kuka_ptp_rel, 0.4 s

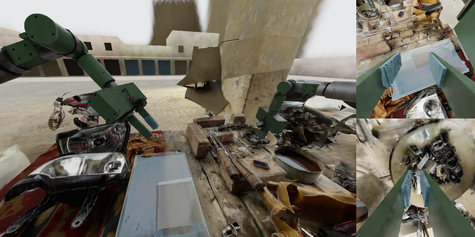R joints 30 60 -41 -55 122 80 -73, 693 -483 64, 12 -3 -99, 99 -4 12, 15. L joints -34 63 -9 -95 -140 73 23, 443 81 251, -12 -63 -76, -99 17 1, 48. Torso joints 466. Base. Camera 132 -3 430, 91 0 -42, 0 -100 0

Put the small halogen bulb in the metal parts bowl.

R: PTP_REL {A1 -0.54, A2 -1.76, A3 -0.61, A4 1.97, A5 -0.74, A6 -0.31, A7 -2.59}
R: GRIP(0.0)
L: GRIP(47.4)
SET_base({forward 0.0, left 0.1, turn_left -0.28})
